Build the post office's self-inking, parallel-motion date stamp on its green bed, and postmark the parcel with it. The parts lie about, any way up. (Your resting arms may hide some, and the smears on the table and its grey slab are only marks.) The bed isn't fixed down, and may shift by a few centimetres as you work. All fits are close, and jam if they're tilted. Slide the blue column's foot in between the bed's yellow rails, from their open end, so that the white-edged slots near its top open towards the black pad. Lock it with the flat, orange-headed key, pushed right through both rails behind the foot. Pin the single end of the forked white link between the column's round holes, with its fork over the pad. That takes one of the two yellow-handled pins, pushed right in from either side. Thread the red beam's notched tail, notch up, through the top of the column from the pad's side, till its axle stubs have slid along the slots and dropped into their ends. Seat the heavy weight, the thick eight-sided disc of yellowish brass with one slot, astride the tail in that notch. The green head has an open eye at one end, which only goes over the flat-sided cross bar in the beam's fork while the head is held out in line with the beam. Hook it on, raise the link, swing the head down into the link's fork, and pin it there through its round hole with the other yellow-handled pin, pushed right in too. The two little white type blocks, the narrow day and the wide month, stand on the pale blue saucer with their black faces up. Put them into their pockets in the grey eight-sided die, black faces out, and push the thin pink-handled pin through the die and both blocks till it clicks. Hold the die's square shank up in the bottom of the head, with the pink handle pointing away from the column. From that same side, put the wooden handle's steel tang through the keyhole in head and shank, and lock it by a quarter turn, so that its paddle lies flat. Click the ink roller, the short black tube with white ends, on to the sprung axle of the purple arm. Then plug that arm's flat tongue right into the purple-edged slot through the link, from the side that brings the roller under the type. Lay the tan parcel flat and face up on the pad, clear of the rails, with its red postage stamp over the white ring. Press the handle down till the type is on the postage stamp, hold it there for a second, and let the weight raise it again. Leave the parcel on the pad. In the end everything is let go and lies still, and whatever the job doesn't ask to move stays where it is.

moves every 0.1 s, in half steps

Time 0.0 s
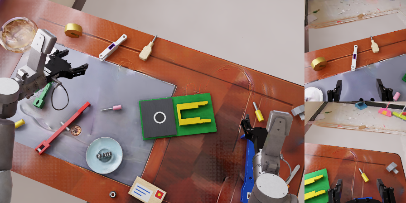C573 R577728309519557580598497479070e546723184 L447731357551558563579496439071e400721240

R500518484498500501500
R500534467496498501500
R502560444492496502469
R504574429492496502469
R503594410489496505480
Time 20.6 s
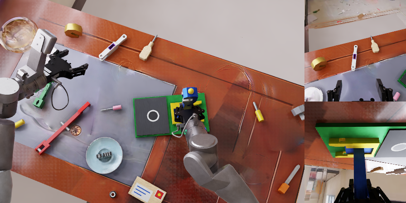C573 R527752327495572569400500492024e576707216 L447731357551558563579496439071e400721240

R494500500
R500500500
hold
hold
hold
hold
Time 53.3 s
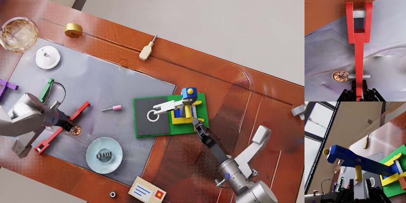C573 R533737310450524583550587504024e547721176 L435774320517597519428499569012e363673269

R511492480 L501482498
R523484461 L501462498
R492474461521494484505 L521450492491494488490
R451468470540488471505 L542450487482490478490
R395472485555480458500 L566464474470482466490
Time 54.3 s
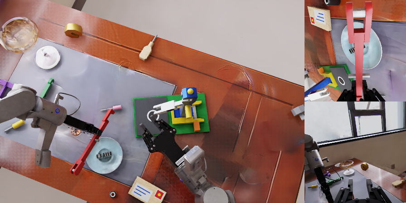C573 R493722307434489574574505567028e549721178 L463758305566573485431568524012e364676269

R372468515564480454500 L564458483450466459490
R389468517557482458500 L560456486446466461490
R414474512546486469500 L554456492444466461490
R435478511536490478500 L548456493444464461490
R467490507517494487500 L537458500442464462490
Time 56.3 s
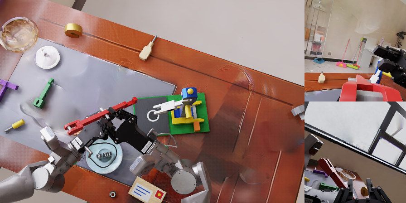C573 R470716310420483558559455567028e545724194 L475733317571479567561471426012e370698250

L499496502e501504489
L497498505
L499498504
L499496504
L499496502
L499496502
L499496504
L499494504
L499494504
L499494504
L499496502
L499496502
L499496502
L499496502
L499496502
L499496502
L499496502
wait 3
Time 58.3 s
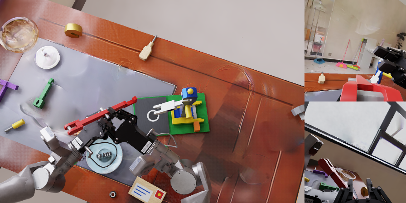C573 R469716310420483558559455567028e545724195 L475733317570478568561470427012e370698249

hold
L497494505509506512490
L494490510516512523490
R497498503497490488500 L490484517525516533490
R493496504492480477500 L490478517533520539490
R494486508490472463500 L490480517530518534490
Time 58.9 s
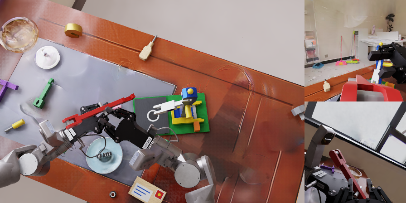C573 R468717310414496550546453575028e549722201 L473729320583485554555501416012e365689254

R491484506486464456500 L491484515522514527490
R492476510487460452500 L495492505510508514490e490480503
R491476515487460450500 L499496502e497498495
R490474517487460450500 L499504498
R490474515487460452500 L499504498
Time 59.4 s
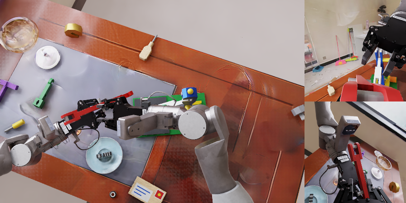C573 R465715310410541513494458590028e558710231 L472727321586489549550512414012e363685256

R490476515487460452500e510384646
R490478515485460452500e507350643
R498486517491470457500
R503488518495478464500
R503496512497488480500e500408546
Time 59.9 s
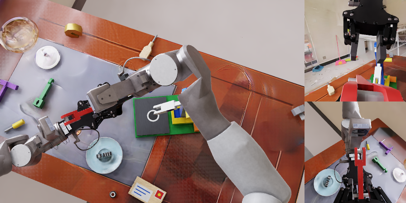C573 R462711311428568483457476587028e558681258 L472728321586489549550511414012e363685256

R507500513502498491500
R507502504
R505500503
hold
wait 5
R488510495
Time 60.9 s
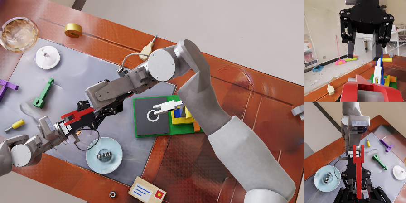C573 R463711312430569484457477587028e558676260 L472728321586489549550511414012e363685256

R475520492498498501500
R468526490
R469526492498496501500e492482510
R475522492e499474511
R487522497
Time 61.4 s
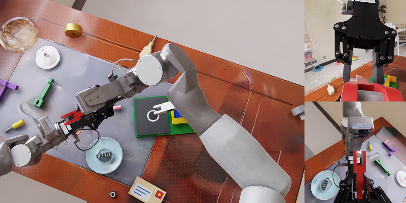C573 R456716311430569481455478586028e555675262 L472728321586489549550511414012e363685256

R484518496
R482518494
R486514495e502478506
R491510496e506470507
R502508501503500497472
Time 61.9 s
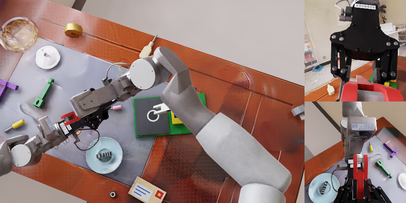C573 R453719310430568481455477586022e554672263 L472728321586489549550511414012e363685256

R502502501502502499472
R500500500500500500484
R500500500500500500488
R500500500500500500488
R500500500500500500488
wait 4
L501500502500500500514
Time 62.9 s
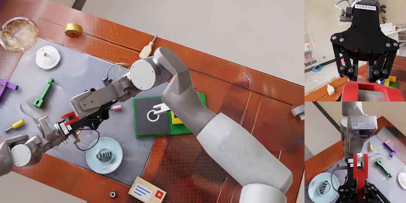C573 R453719310430569481455477586012e555672263 L472728321587489549550511414013e363685256

L501500502500500500512
L500500500500500500509
hold
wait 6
L483502490
L466504480
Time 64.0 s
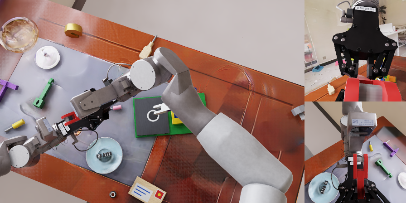C573 R453720310430569481455477586012e555670263 L470728320586489549550511414023e362683256

R517496510499510488490 L458508476
R534494518498520476490e518448506 L458510476
R558494530498530461490e519426509 L474508486
R579502539497536449490 L489506497
R579522541497538449490 L498500501
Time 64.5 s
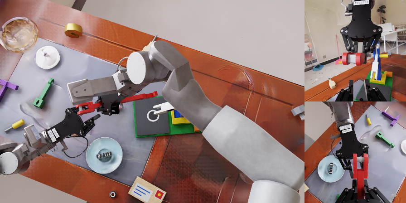C573 R466721316451587493474493596012e557660264 L464729316587489549550511414023e360679255

R574548538497536451490
R557552528498528461490
R541540522499520471490
R520520511498510486490e481482505
R507506502e492486502 Le499504490
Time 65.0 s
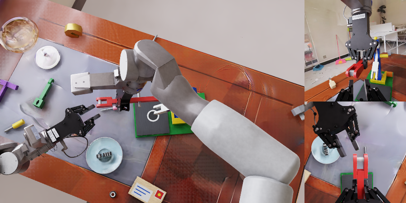C573 R477730321473596498492500600012e552654266 L464729316587489549550511414023e360679255

R505498503 Le499504490
hold
hold
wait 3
R504498499499500498490
R507496496501498498490
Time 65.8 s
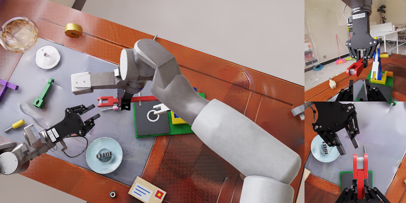C573 R478730321474597499492499600012e552653266 L463729316586489549550511414023e360680254

R510498497
R511500501
R509500504
R507500502e500486500
R508500500e500484500
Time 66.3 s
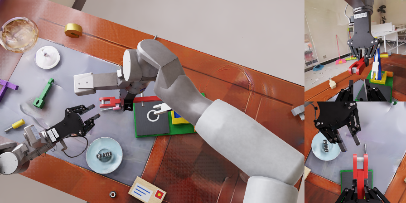C573 R480729321474597499491499600012e553652266 L464729316586489549550511414023e360680254

R511500501
R511500503
R516500504
R518502504
R515500502
